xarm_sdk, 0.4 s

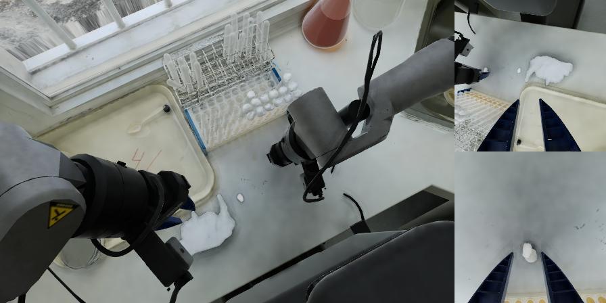R 262 -143 22, 1 0 -100, 6 100 0, 41. L 236 127 255, -27 -28 -92, -28 94 -21, 28. Camera 213 51 751, 17 -8 -98, -44 -90 0
right.set_servo_cartesian([262.0, -143.0, 22.3, 180.0, 0.3, 176.8])
right.set_gripper_position(340)
left.set_servo_cartesian([236.1, 127.1, 254.6, -167.4, -19.2, -167.9])
left.set_gripper_position(235)

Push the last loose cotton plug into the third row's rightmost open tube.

right.set_servo_cartesian([262.5, -142.4, 15.6, 179.8, 0.3, 176.7])
right.set_gripper_position(331)
left.set_servo_cartesian([235.9, 127.3, 254.5, -167.5, -19.2, -167.9])
left.set_gripper_position(237)
